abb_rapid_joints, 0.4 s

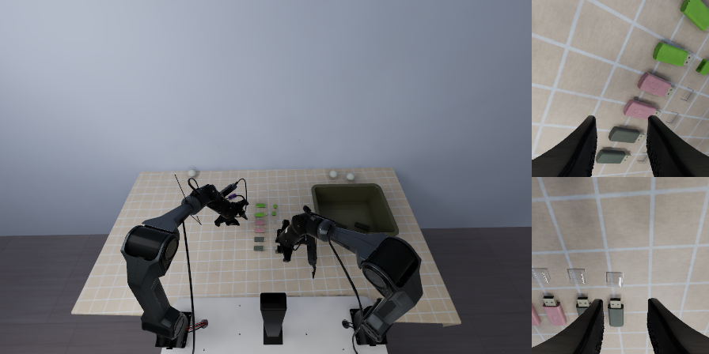R joints 39 101 -56 23 39 115, 239 -37 61, 4 32 -95, -100 4 -3, 34. L joints -13 107 -69 -35 50 -20, 345 110 75, 6 -43 -90, 43 -80 41, 33. Camera -70 9 866, 62 0 -78, -1 -100 -1
T_ROB_R: MoveAbsJ [39.0,100.9,-56.5,22.9,39.2,114.8], vmax, fine, tool0;
T_ROB_R: g_MoveTo 33.6;
T_ROB_L: MoveAbsJ [-12.9,107.3,-68.7,-34.5,49.6,-20.0], vmax, fine, tool0;
T_ROB_L: g_MoveTo 33.3;

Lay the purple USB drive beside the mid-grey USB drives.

T_ROB_R: MoveAbsJ [38.8,97.7,-56.3,23.7,42.3,115.1], vmax, fine, tool0;
T_ROB_R: g_MoveTo 34.5;
T_ROB_L: MoveAbsJ [-12.9,111.3,-78.2,-24.6,52.7,-7.6], vmax, fine, tool0;
T_ROB_L: g_MoveTo 34.1;
